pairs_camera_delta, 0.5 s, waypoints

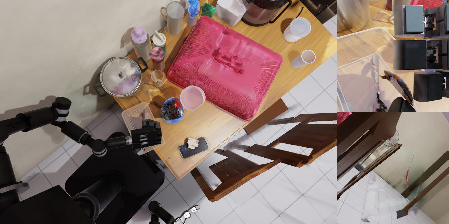R 184 530 1045, 65 -62 43, -71 -70 7, 114, tips -112 -40 144, -161 -174 131, -136 -195 131, -110 -215 123. L -119 109 1186, -27 -42 87, 76 -65 -8, 0, tips -108 77 121, -91 86 100, -55 88 99, -34 108 98. Camera 1286, 0 -12 -99

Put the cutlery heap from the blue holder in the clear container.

R: position x=+0 y=-1 z=+0 rotation rx=+0.0 ry=+0.0 rz=-0.2 index index_x=+0 index_y=+0 index_z=+0 middle middle_x=+0 middle_y=+0 middle_z=+0 ring ring_x=+0 ring_y=+0 ring_z=+0 | L: position x=+5 y=+12 z=+16 rotation rx=+1.1 ry=-0.3 rz=+2.2 thumb thumb_x=+0 thumb_y=+1 thumb_z=-1 index index_x=+0 index_y=+0 index_z=+0 middle middle_x=+0 middle_y=+0 middle_z=-1 ring ring_x=+0 ring_y=+1 ring_z=+0
